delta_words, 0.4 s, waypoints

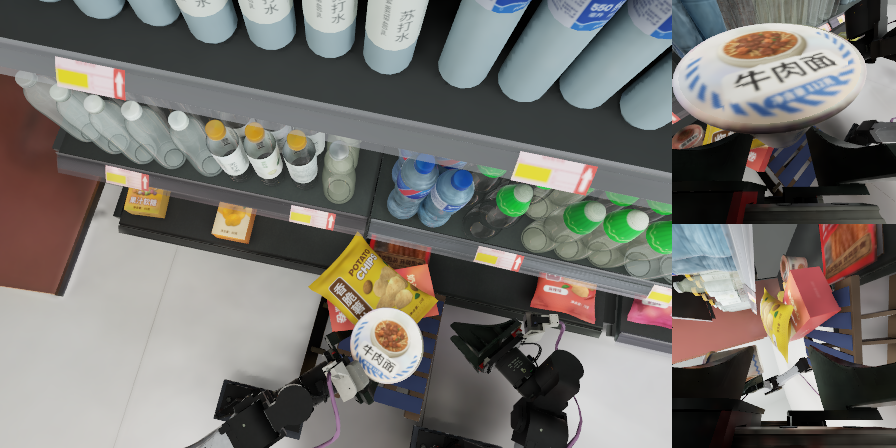R 252 950 2, -56 36 75, 22 93 -28, 87. L 70 887 -27, 86 12 50, 50 2 -86, 81. Camera 1262, 0 97 23, 100 0 0

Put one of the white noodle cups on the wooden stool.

R right 0 open 1 L right 68 down 26 near 63 tipnear 1 cw 2 tipright 1 close 16
